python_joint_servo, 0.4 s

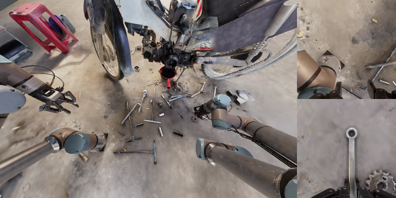R joints 81 -98 151 -143 -90 -73, 292 -388 15, 0 0 -100, -91 42 0, 12. L joints 81 -125 115 -68 -108 126, 188 494 326, -26 -29 -92, 74 -68 0, 50. Camera 72 -2 782, 41 8 -91, 8 -100 -6
right.servo_j([1.413, -1.704, 2.642, -2.504, -1.578, -1.280])
right.gripper.move(0.012)
left.servo_j([1.415, -2.184, 2.011, -1.180, -1.892, 2.203])
left.gripper.move(0.050)

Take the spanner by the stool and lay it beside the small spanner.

right.servo_j([1.533, -1.918, 2.569, -2.217, -1.578, -1.295])
right.gripper.move(0.000)
